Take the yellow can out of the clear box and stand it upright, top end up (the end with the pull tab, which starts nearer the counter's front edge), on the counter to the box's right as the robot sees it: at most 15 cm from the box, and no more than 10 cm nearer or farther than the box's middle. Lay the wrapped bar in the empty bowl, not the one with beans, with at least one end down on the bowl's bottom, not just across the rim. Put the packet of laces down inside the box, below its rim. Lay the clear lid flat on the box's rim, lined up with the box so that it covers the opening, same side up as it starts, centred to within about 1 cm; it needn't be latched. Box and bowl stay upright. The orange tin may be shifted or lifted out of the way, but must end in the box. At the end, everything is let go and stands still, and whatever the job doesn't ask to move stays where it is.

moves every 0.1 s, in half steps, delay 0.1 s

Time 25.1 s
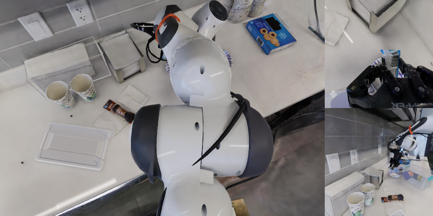C566 R509690394462590522523486596036e516583272

R495542527
R501542526
R503538528
R505536530503504504490
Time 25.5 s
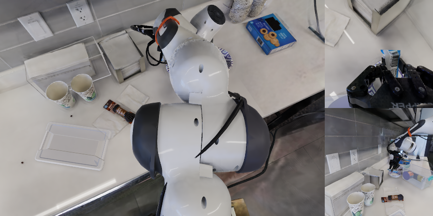C566 R508695393461590521522487597036e516585273

R506530531505504503490
R506532531504506501490
R506532531504506501490
R506534531504506501490
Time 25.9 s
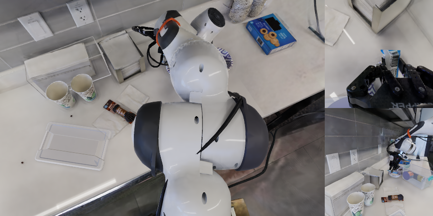C566 R508697393460589520522488597036e517586274

R505530530504504501490
R505524530504504501490
R506520531504504501490
R506516531504506501490
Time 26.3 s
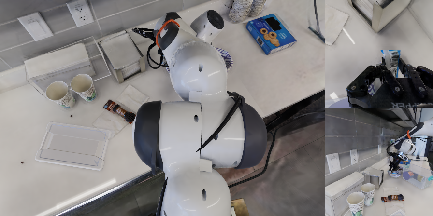C566 R508699393460589520522488597036e517587275

R505516530504506501490
R505518530504506501490
R507518525
R505514517
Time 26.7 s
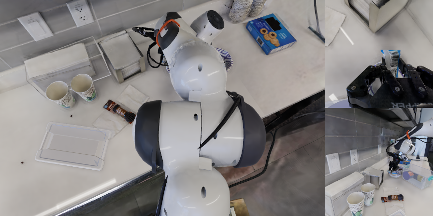C566 R508700395460589522523487596036e517588276

R504508511
R501500504
R500496500
R500494498
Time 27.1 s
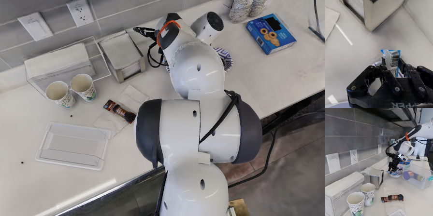C566 R508702398460589523524486596036e517590278

R501496496
R501496494
R501498494
R501498494
R501498494
R501498494
R501498494
R499498494
R499498492
R497498492
R497498492
R497498494
